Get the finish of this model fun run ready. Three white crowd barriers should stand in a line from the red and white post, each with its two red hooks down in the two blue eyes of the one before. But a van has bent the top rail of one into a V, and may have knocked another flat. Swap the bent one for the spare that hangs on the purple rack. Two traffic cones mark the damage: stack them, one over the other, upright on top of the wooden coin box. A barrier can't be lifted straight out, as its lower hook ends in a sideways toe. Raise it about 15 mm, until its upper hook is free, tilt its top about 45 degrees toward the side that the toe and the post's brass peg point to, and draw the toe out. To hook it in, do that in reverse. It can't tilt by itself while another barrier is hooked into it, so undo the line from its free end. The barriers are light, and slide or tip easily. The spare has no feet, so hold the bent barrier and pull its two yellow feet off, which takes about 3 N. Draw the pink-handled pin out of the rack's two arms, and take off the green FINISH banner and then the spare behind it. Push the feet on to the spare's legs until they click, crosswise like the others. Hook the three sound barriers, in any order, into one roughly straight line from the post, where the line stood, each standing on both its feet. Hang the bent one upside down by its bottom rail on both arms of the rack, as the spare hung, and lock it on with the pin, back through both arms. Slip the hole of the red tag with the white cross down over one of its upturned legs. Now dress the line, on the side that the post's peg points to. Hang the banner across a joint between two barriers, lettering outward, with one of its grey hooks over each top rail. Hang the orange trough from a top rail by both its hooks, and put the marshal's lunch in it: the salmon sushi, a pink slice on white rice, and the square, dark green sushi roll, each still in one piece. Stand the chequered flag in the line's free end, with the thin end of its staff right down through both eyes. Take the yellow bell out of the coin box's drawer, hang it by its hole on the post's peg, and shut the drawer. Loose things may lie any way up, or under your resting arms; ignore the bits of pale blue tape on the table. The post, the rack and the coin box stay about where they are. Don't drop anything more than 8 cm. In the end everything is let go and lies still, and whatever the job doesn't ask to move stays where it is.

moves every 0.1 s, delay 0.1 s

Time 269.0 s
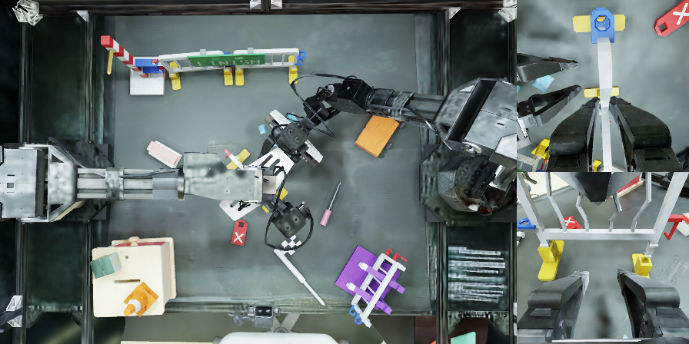C589 R497701251435546439569502428031 L498683249502600500430501429008

R522496479
R522495479
R516497485
R514498488
R513499489
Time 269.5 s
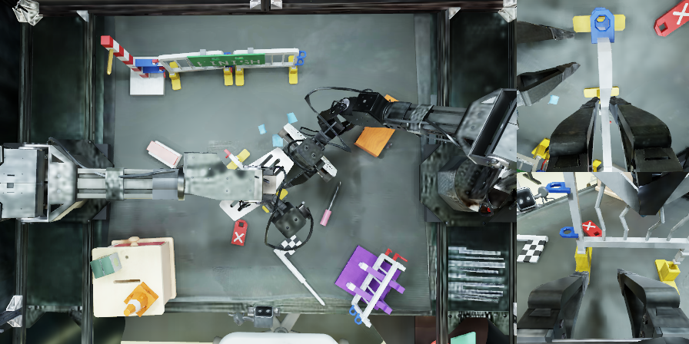C589 R503699244436546439570503429031 L498683249502600500430501429008

R514499488500500500500
R512499489
R511500491
R510500491
R510501492
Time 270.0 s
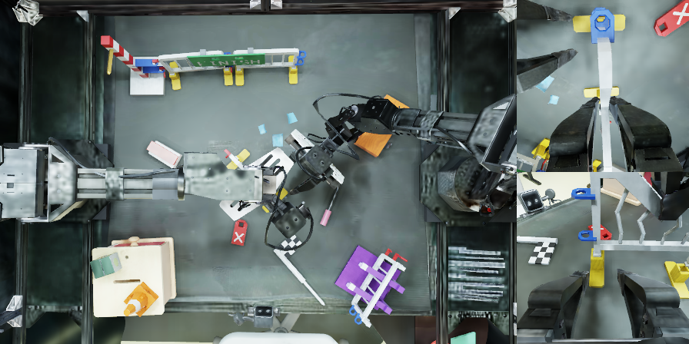C589 R507698240435545439570503428031 L498683249502600500430501429008

R508501494
R506502496
R503502499
R502502501500501500500
R502502501
R502502501
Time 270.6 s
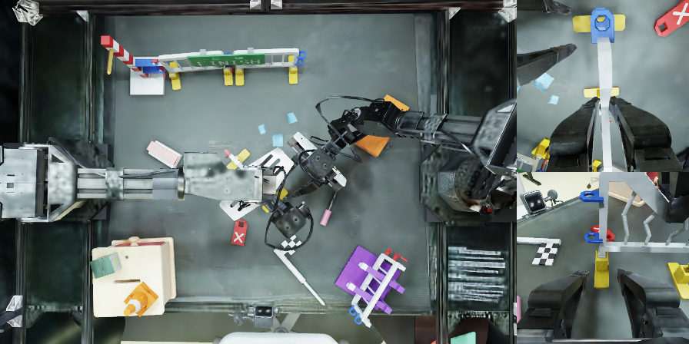C589 R507697239435545439569504428031 L498683249502600500430501429008

R503502501
R503502500
R503502501
R503502501
R503502500
R503502501
R503502500
R503502500
R503502501
R503502500
R503502501
R503502500
R503502500
R503502501
R503502500
R503502500
R503502500
R503502500
R504503500
R503502500
R504503500
R503502500
R503502500
R496507493499500499500
R490511486
R487514481
R486513482
